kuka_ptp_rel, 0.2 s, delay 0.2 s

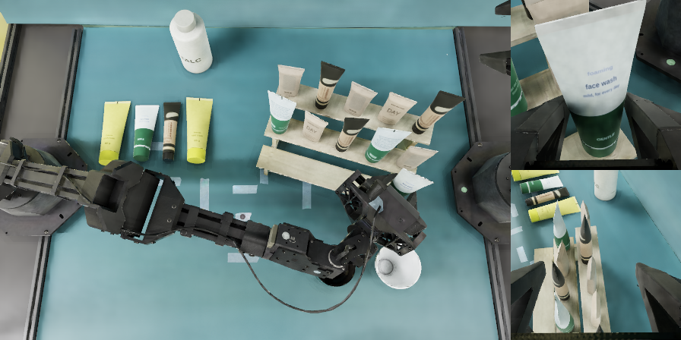R joints -24 -54 27 0 58 0, 90 -254 404, 33 80 -50, 92 -39 0, 62. L joints -16 62 -51 73 57 -88, -13 -239 111, 66 -67 -34, -72 -69 -2, 36. Camera -173 -2 778, 27 3 -96, 2 -100 -3

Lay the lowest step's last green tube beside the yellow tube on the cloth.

L: PTP_REL {A1 -0.01, A2 0.06, A3 -0.02, A4 -0.01, A5 0.02, A6 0.06}
L: GRIP(25.4)
